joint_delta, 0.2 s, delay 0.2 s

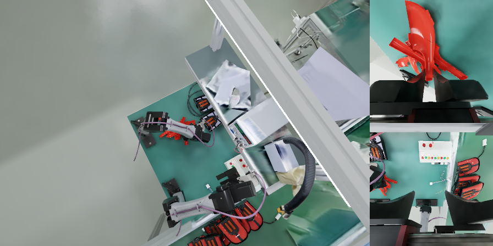R joints -11 85 110 -87 -6 -10, 275 -271 306, 46 1 -89, 1 -100 -1, 87. L joints -38 110 71 -67 -19 -41, 214 107 36, -1 42 -91, 2 -91 -42, 21. Camera 124 -100 1252, 11 20 -97, 88 -48 0

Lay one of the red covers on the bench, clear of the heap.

L485473563425511505479
